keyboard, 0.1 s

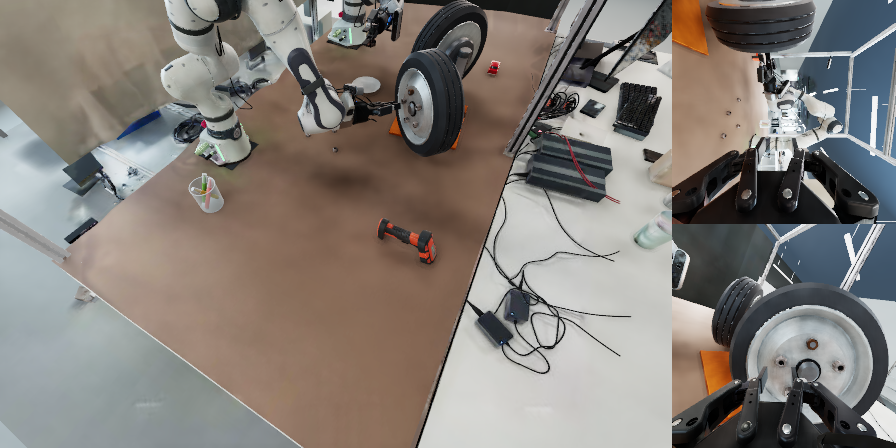R 199 675 973, 95 2 30, 28 -43 -86, 42. L 108 601 1329, -47 0 -88, 0 -100 0, 46. Camera 863, -2 83 56, 100 2 0

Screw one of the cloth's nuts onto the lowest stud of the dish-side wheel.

R> k11 l3
